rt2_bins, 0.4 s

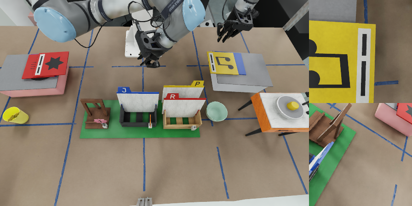R 408 -2 295, -18 -51 -84, -85 -34 39, 28. L 209 447 233, -1 -9 -100, -8 -99 9, 27. Camera 853 14 801, -42 6 -91, 5 100 4

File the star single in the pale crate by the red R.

0 96 51 109 90 168 159 175 131 118 120 155 126 128 176
